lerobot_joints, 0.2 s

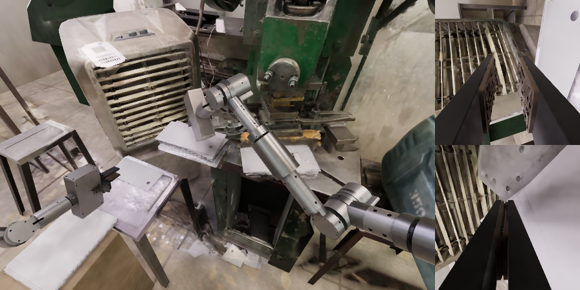R joints 159 -117 -86 -61 -3 74 104, 705 90 92, 64 29 -71, -65 -28 -71, 0. L joints 72 43 -21 -100 70 44 -51, 584 374 -38, 89 -35 -29, -27 12 -96, 17. Torso joints 142. Base. Head 0 42. Camera 82 -2 544, 74 0 -67, -1 -100 0
{"right_j1.pos": 159.3, "right_j2.pos": -116.8, "right_j3.pos": -86.1, "right_j4.pos": -61.1, "right_j5.pos": -2.9, "right_j6.pos": 74.0, "right_j7.pos": 104.2, "right_grip.pos": 0, "left_j1.pos": 71.7, "left_j2.pos": 43.2, "left_j3.pos": -21.0, "left_j4.pos": -99.5, "left_j5.pos": 70.1, "left_j6.pos": 43.7, "left_j7.pos": -50.7, "left_grip.pos": 22, "t1.pos": 142.0, "forward.pos": 0.0, "left.pos": 0.0, "turn_left.pos": 0.0, "pan.pos": 0.0, "tilt.pos": 41.9}

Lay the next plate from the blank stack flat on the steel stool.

{"right_j1.pos": 159.1, "right_j2.pos": -116.8, "right_j3.pos": -86.2, "right_j4.pos": -61.0, "right_j5.pos": -2.9, "right_j6.pos": 73.7, "right_j7.pos": 104.2, "right_grip.pos": 0, "left_j1.pos": 72.0, "left_j2.pos": 44.3, "left_j3.pos": -21.0, "left_j4.pos": -100.3, "left_j5.pos": 70.1, "left_j6.pos": 45.3, "left_j7.pos": -49.2, "left_grip.pos": 21, "t1.pos": 142.0, "forward.pos": -0.1, "left.pos": 0.2, "turn_left.pos": 0.0, "pan.pos": 0.0, "tilt.pos": 41.8}
